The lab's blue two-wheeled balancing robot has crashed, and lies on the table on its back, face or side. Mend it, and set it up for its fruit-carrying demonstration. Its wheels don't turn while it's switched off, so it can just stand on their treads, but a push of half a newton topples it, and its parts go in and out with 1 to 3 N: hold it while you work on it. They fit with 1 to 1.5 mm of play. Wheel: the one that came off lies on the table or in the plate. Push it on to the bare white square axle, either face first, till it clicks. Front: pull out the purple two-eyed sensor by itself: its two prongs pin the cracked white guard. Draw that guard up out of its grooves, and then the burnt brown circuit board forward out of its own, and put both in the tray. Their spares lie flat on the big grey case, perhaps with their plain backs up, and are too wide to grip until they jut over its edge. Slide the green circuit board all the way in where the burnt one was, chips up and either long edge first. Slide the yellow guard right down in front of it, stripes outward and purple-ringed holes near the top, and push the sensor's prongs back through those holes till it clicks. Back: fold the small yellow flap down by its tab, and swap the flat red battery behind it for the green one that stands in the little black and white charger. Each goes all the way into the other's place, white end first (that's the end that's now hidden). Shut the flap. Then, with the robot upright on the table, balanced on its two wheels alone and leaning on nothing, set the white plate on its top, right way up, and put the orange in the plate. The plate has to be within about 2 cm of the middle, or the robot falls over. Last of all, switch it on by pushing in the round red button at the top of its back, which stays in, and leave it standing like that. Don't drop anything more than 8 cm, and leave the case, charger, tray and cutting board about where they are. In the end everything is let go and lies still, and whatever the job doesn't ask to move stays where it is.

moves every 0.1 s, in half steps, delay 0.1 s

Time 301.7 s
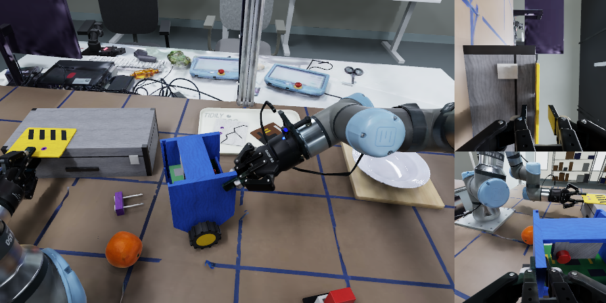C541 R504616357415546474472501596014 L381630395499501600500400501034

L498500510
L498498510
L497498508
L497498508
L498500506
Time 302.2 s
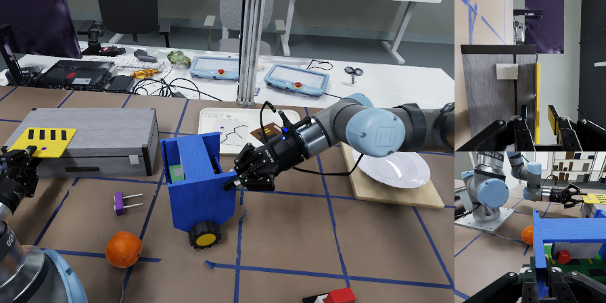C541 R504616357415546474472501596014 L381631396499501600500400501034

L498500506502500501466
L498500503502500501466
L498498503502500501466
hold
L499498502500500500482
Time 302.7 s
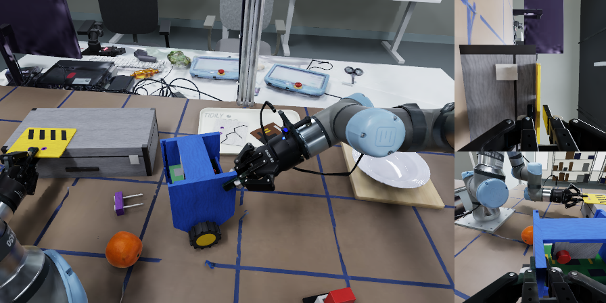C541 R504616357415546474472501596014 L381631397499500600500400500012

L499498502500500500495
L497500501500500500495
L500500500500500500495
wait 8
L497478501
L497434501
L500410500
L499418502
L500440500
